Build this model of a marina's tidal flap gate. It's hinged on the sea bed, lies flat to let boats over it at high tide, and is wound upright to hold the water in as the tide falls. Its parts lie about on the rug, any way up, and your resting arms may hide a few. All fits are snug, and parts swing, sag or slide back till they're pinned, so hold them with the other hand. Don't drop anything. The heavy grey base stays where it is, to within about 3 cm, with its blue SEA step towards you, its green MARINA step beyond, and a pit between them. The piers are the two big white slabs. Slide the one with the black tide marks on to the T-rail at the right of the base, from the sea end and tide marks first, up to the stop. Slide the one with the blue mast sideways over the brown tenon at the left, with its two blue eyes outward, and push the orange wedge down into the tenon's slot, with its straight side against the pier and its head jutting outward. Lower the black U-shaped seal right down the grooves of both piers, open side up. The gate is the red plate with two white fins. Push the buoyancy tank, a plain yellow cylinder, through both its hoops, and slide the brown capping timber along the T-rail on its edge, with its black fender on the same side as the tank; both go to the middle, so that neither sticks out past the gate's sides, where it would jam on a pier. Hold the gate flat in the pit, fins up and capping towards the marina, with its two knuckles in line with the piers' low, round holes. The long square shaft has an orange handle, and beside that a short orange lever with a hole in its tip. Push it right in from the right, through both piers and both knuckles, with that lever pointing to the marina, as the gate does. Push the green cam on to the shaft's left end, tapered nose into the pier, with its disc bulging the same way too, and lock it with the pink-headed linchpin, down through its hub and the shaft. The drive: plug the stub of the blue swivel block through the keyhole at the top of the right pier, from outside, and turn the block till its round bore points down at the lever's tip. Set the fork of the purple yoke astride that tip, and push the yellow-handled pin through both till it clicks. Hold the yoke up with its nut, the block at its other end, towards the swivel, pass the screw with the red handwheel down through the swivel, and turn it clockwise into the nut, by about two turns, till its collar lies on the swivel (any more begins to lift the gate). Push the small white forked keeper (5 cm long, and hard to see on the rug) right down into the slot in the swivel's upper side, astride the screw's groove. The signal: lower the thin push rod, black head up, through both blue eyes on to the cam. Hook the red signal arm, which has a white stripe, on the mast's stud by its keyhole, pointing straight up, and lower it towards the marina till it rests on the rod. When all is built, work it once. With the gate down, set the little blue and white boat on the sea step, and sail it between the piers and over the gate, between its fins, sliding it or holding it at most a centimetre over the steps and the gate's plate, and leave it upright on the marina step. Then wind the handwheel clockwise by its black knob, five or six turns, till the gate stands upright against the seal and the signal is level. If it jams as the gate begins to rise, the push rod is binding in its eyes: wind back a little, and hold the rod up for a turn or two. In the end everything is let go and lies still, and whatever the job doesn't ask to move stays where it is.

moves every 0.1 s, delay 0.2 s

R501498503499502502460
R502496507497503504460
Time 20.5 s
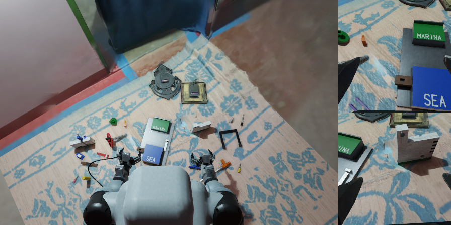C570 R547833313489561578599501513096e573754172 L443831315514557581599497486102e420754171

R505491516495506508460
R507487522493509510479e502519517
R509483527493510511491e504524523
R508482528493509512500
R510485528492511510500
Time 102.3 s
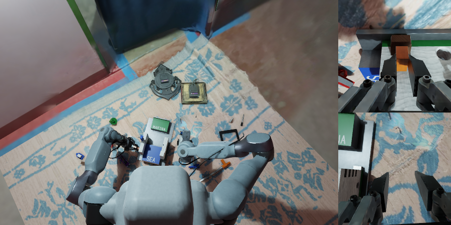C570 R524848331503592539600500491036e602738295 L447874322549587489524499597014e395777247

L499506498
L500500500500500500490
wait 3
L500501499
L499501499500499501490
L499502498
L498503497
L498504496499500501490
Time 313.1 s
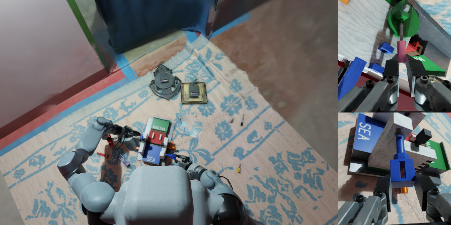C570 R507850305439561551521451585028e596763199 L451864345577564499469539587010e386760275

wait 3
L499501499
L498502498501500501490
L499502498
L501502498
L502503498
L501504498
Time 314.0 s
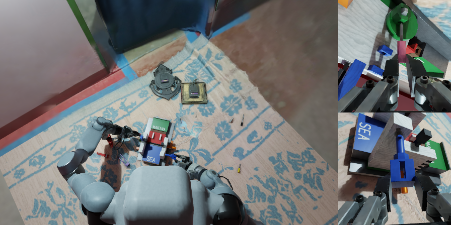C570 R507850305439561551521451585028e596763199 L450865344576565499469538587010e386760275

L499505497
L499505498
L500506498
L499507497
L499506497
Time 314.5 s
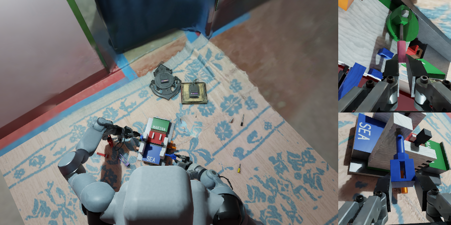C570 R507850305439561551521451585028e596763199 L450867344577564499469538587010e387761275

L499505497
L499505497
L499506497
L499507497
L499506497
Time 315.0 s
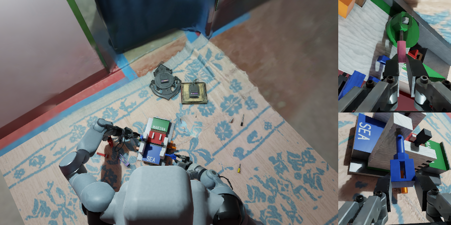C570 R507850305439561551521451585028e596763199 L450869343577564499469538587010e388761275

L499505497
L499505497
L498506497
L498507497
L499506497
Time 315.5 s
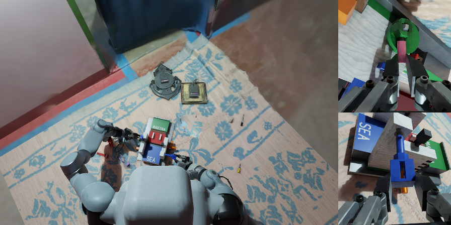C570 R507850305439561551521451585028e596763199 L450871342577564499469538587010e389762275

L499505497
L499504498
L499503498
L499503498
L499503498
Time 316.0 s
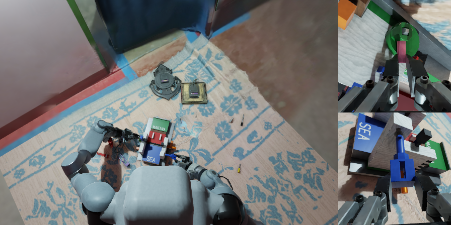C570 R507850305439561551521451584028e596763199 L450871342577564499469538587010e390763275

L499503498
L499503498
L499503498
L499503498
R499500499 L499503498
R497500499500499501490 L499503498
R496500500 L499503498
R497501500 L499503498
R496501500 L499503498
R496502500 L499503498
R496501501 L499503498
R495501500 L499503498
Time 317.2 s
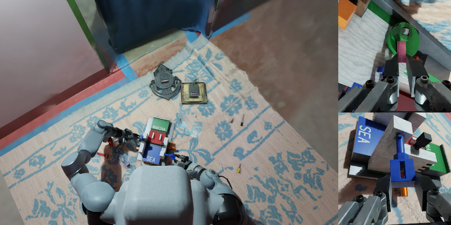C570 R505850306438561550521451585028e595764199 L450871342577564499469538587010e390763275

R495500501 L499503498
R495500501 L499503498
R493500501 L499503498
R492500502 L499503498
R492499502 L499503498
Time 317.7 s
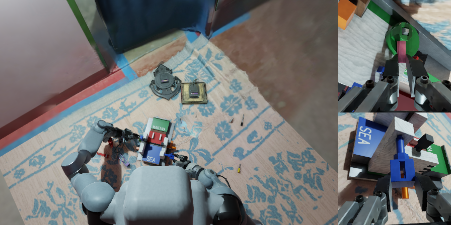C570 R503850306439561550521451585028e594765200 L450871342577564499469538587010e390763275

R492499502 L499503498
R491499502 L499503498
R491499502 L499503498
R492500502 L499503498
R495500501 L499503498
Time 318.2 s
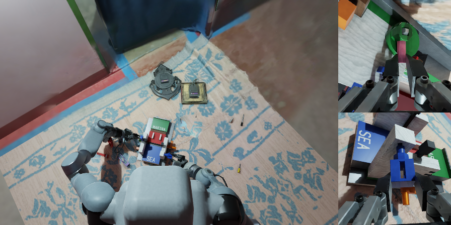C570 R499850307439561550521451585028e592767200 L450871342577564499469538587010e390763275

R496499501 L499503498
R495499501 L499503498
R494499501 L499503498
R500500500 L499503498
R500500500 L499503498
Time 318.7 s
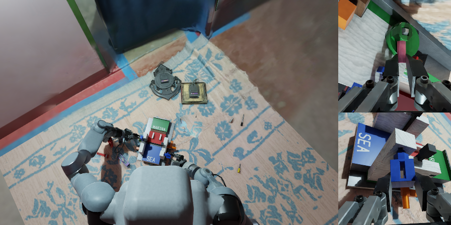C570 R498850307439561550520451585028e591768201 L450871342577564499469538587010e390763275

L499503498
L499503498
L499503498
L499503498
R500499500 L499503498
R498498500 L499503498
R497498500 L499503498
R496497500 L499503498
R495497500 L499503498
R495498501 L499503498
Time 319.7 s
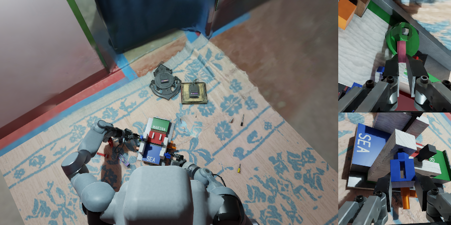C570 R498850307439561550521451585028e591768201 L450871342577564499469538587010e390763275

R494499501 L499503498
R495499501 L499503498
R496500501 L499503498
R497500501 L499503498
R497499501 L499503498
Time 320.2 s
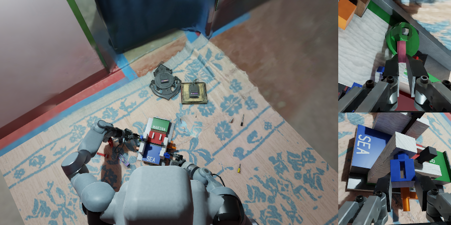C570 R497850307439561550521451585028e590769201 L450871342577564499469538587010e390763275

R500500500 L499503498
L499503498
L499503498
L499503498
L499503498
R499500500496500501490 L499503498
R499500500492500502490 L499503498
R498500500486500503490 L499503498
R498500500483501504490 L499503498
R498500500482500505490 L499503498
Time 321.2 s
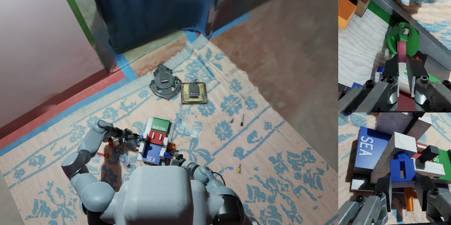C570 R497850307437565543522462590028e590770204 L450871342577564499469538587010e390763275

R498500500481500505490 L499503498
R498500500481500505490 L499503498
R498500500482500505490 L499503498
R499500500482500505490 L499503498
R499500500482500505490 L499503498
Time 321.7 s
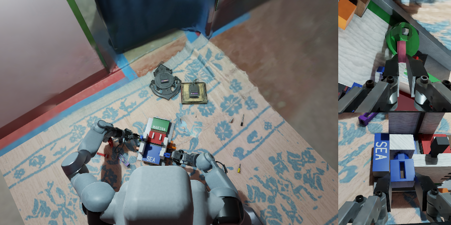C570 R496850306431570517524501597028e589776217 L450871342577564499469538587010e390763275

R499500500481500505490 L499503498
R499500500481500505490 L499503498
R499500500481500505490 L499503498
R498500500481500505490 L499503498
R498500501481500505490 L499503498
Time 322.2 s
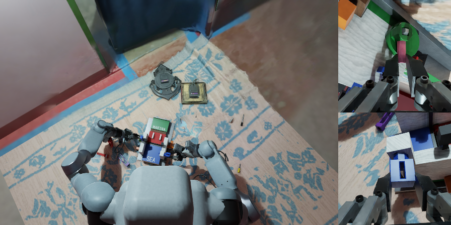C570 R496850306426567495523533592028e587779229 L450871342577564499469538587010e390763275

R499500501481500505490 L499503498
R499500500481500505490e504497535 L499503498
R499499500481501505490e507495536 L499503498
R499500500485500504490 L499503498
R499500501489500503490 L499503498
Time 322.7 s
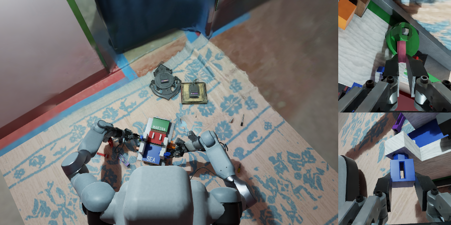C570 R496850305420554474519564574028e586780244 L450871342577564499469538587010e390763275

R499500501494500501490 L499503498
Re505496508 L499503498
Re506496505 L499503498
L499503498
L499503498
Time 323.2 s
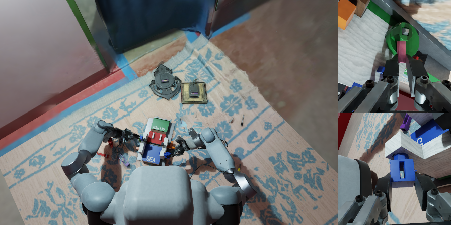C570 R496849305419550468517572568028e587779251 L450871342577564499469538587010e390763275

L499503498
L499503498
L499503498
R499500501500500500514 L499503498500500501514
R499500501500500500512 L499503498500500501512
R498500501500500500510 L499502498499500500509
L501499501
L501499502
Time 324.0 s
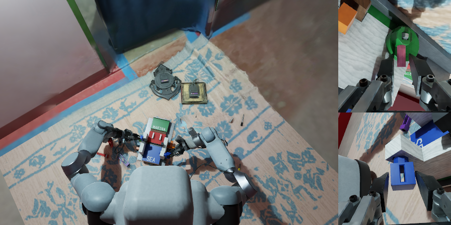C570 R496849306419550468517571568038e587779252 L449873341576565499469538587021e389763275

L501498502
L501498501
R505498501 L498494501
R509495503 L496490502
R518490507 L490481502
R524485510e527481510 L487473502
